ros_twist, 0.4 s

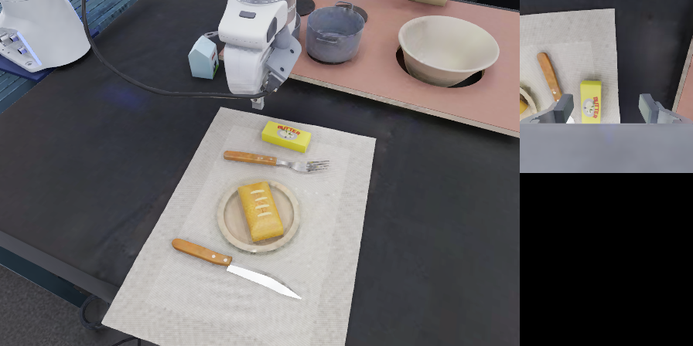R 547 -31 99, 3 0 -100, -4 100 0, 75. Camera 727 -454 481, -25 53 -81, 92 40 -2

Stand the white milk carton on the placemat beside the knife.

twist: {linear: {x: -0.129, y: 0.061, z: 0.067}, angular: {x: 0.00, y: -0.09, z: 0.09}}
gripper: {position: 0.076}
